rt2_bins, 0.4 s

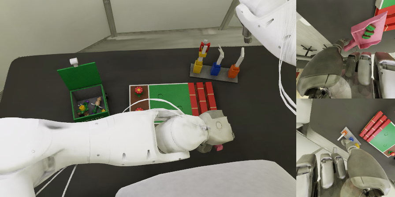R 656 -269 228, -12 -46 -88, -97 24 1, 27, tips -50 -72 197, -46 -106 197, -28 -73 100, -8 -77 94, 10 -85 84. L 351 -136 117, 11 -19 -98, 51 -83 22, 19, tips -47 79 192, -46 106 190, -28 77 99, -7 79 94, 11 86 83. Camera 174 71 766, 45 -2 -89, -4 -100 0

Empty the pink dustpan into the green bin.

0 128 128 128 128 128 128 175 128 128 128 128 128 128 128 128 128 128 128 128 128 128 128 133 142 132 128 129 135 255 128 128 128 128 128 128 128 128 128 128 128 128 128 128 128
